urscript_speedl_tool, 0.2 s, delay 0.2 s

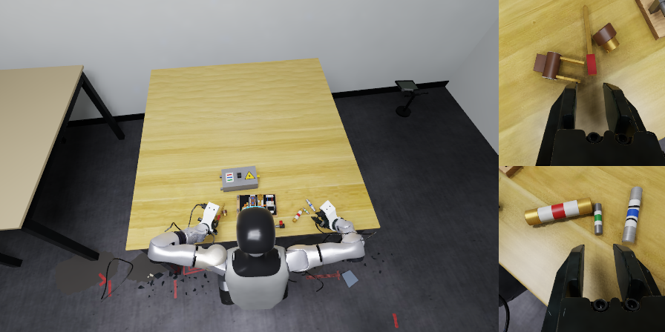R 286 1143 446, -53 63 56, 74 1 67, 25. L -172 1135 422, 20 79 58, 91 6 -41, 24. Camera 1181, -1 85 53, 100 1 0

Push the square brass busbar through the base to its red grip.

speedl(in_tool([0.000, 0.000, 0.000, 0.00, 0.00, 0.00]), a=5) # right
rq_move(175) # right
speedl(in_tool([0.000, 0.003, 0.002, -0.01, 0.00, -0.04]), a=5) # left
rq_move(181) # left
